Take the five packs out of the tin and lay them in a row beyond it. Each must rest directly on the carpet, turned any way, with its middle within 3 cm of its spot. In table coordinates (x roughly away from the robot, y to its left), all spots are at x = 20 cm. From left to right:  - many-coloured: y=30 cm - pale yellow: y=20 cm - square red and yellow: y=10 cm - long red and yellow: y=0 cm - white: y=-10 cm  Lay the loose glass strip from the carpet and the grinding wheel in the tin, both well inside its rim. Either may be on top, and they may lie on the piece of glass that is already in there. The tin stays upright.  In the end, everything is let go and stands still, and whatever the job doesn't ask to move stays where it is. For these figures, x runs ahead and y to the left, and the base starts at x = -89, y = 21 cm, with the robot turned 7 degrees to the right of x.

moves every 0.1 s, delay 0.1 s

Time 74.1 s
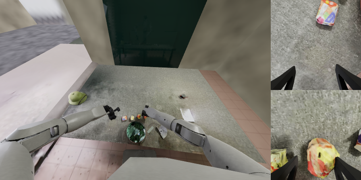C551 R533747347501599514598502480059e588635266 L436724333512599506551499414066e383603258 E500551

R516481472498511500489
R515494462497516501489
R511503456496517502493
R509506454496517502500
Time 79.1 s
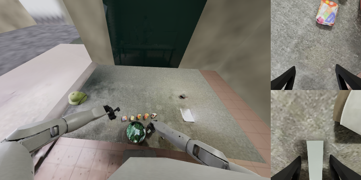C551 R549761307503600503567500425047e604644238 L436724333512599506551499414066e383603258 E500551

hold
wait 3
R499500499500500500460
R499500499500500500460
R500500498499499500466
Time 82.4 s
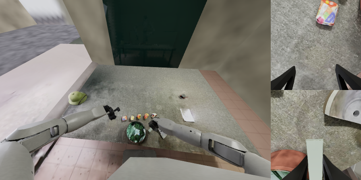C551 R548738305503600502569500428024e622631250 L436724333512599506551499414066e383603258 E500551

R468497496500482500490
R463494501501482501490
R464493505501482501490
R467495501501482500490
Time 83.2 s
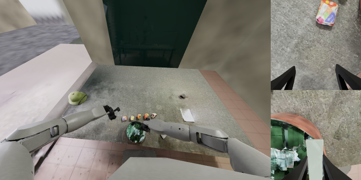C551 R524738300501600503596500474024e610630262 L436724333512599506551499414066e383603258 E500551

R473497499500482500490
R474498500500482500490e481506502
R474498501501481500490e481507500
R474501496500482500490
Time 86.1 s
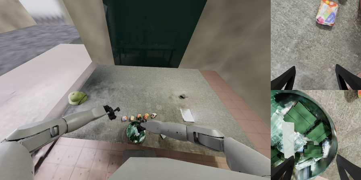C551 R521736302497600505593501536071e611630262 L436724333512599506551499414066e383603258 E500551

R532497510502495500518
R536496512502494501510
R529497510501497500500e519492493
R533499511501498499500e519493491
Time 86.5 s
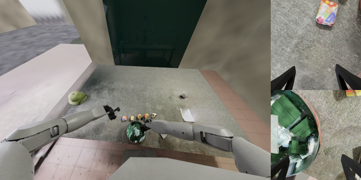C551 R532735305495600507590501543088e619626262 L436724333512599506551499414066e383603258 E500551

R533501507501497500500
R537502504501495500500
R526500504501497500500
R531499509501498499500
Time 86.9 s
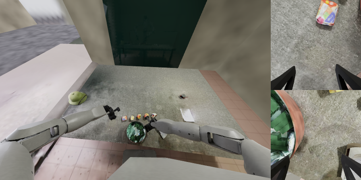C551 R543737306494600508588502548088e626623260 L436724333512599506551499414066e383603258 E500551

R533498513502496500500
R537498514502495500500e519488492
R527499509e513494491
R532503506501499499500
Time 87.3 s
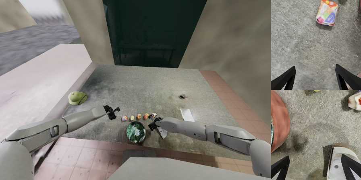C551 R554735313493599511585500553088e632619259 L436724333512599506551499414066e383603258 E500551

R530505502500497500500
R529502505501497500500
R524499510502498500500
R519497511e507496494
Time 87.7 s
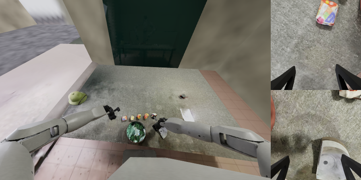C551 R563738311492599509582502557088e636616256 L436724333512599506551499414066e383603258 E500551

R515498509501499500500e505498493
R512500503
R512503497499499500500
R511502498500498500500
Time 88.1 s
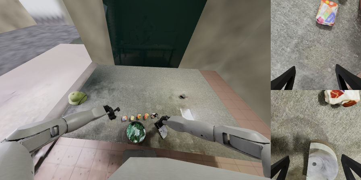C551 R567737315491599511581501558088e638615256 L436724333512599506551499414066e383603258 E500551

R511500502
R510500503
R509499505
R508499505501499500500
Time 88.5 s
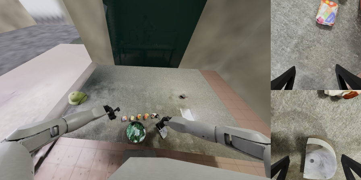C551 R571738314491599510580501559088e639614255 L436724333512599506551499414066e383603258 E500551

R505498504e502501495
R503498503e501502495
R502500500
R502502495
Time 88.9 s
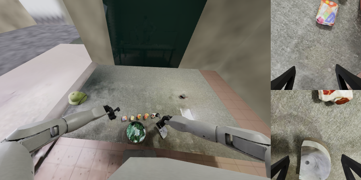C551 R572737317490599512580500560088e639614254 L436724333512599506551499414066e383603258 E500551

R502501497
hold
hold
hold
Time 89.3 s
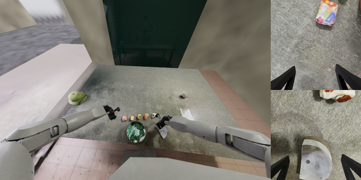C551 R572737316491599512580501560088e639614254 L436724333512599506551499414066e383603258 E500551

hold
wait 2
R502507495500498500500
R504515491500496500500
R503526493500497499500
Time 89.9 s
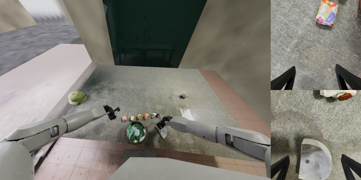C551 R574740314491599511579500562088e638615254 L436724333512599506551499414066e383603258 E500551

R500531497
R493527500e481520496
R490521500e483518494
R494518496
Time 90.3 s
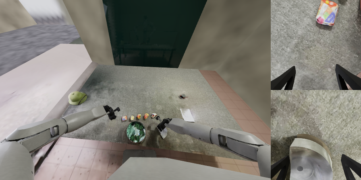C551 R575751314491599511578500562088e634620253 L436724333512599506551499414066e383603258 E500551

R498515496
R498511500
R499511500
R501510496
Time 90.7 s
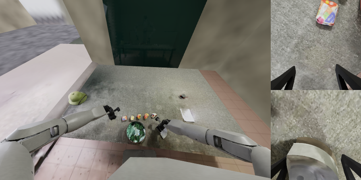C551 R576756313491599511578500562088e631623252 L436724333512599506551499414066e383603258 E500551

R503509492e498506490
R507507488e502504487
R508506483
R505502489500500501460
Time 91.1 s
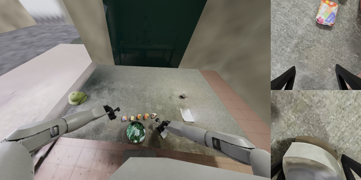C551 R577760310491599512578500563087e630625250 L436724333512599506551499414066e383603258 E500551

R504500496500500500460
R502500497499500500460
R501500497499500500460
R500500497499500500460
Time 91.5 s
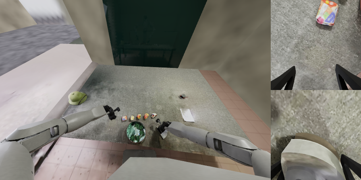C551 R577760309490599513578500563086e632624248 L436724333512599506551499414066e383603258 E500551

R500488497
R500477497
R501466501
R502461507
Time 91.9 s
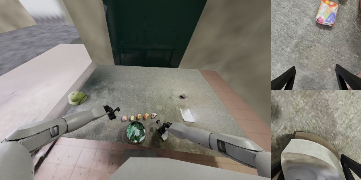C551 R577755303490599508577502563086e636622247 L436724333512599506551499414066e383603258 E500551

R501456515503501500490
R499455517503501500490
R498458514
R498461510
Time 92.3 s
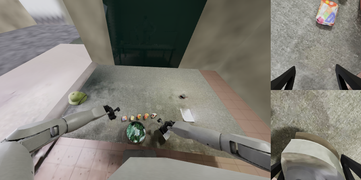C551 R578741305491599509578501563086e643616245 L436724333512599506551499414066e383603258 E500551

R499475509
R499487510
R499493510
R497493509
